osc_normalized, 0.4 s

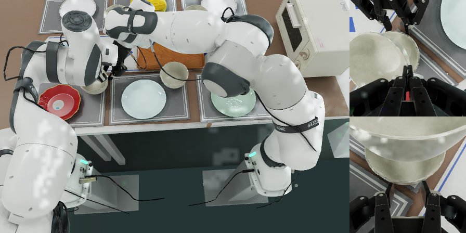R 358 244 39, -37 55 -75, 83 56 0, 46. L 279 256 149, 19 17 -97, -74 -62 -26, 3. Camera -257 -12 931, 41 -2 -91, -5 -100 0

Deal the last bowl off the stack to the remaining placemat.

[0.000, 0.000, 0.000, 0.000, 0.000, 0.000, -0.06, 0.045, 0.065, 0.023, 0.000, -0.001, -0.047, 0.99]
